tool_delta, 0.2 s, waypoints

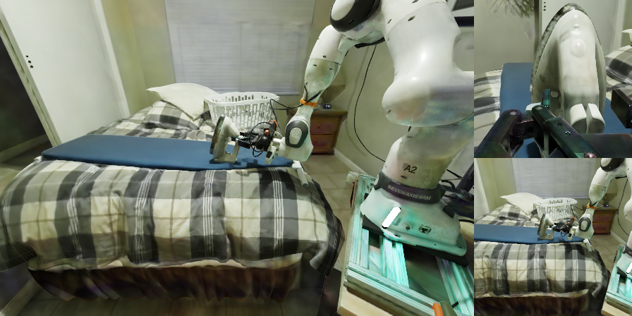R -5 319 837, -92 -8 38, 38 -2 92, 67. Camera 493, 0 46 89, 100 -1 0

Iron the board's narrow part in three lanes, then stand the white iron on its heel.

R505498505500502502522
